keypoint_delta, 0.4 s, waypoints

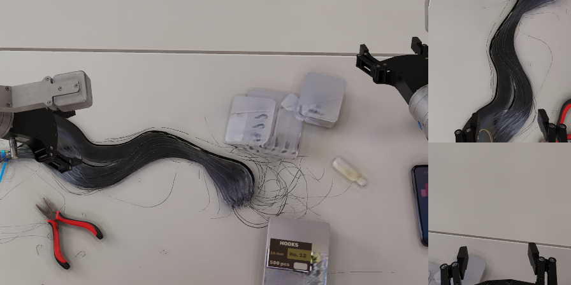R 257 845 392, -15 59 80, 99 2 16, 71. L -218 907 280, 47 88 9, 19 0 -98, 71. Camera 1036, 0 96 29, 100 0 0

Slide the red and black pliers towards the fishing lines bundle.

L508512481421520467491519467
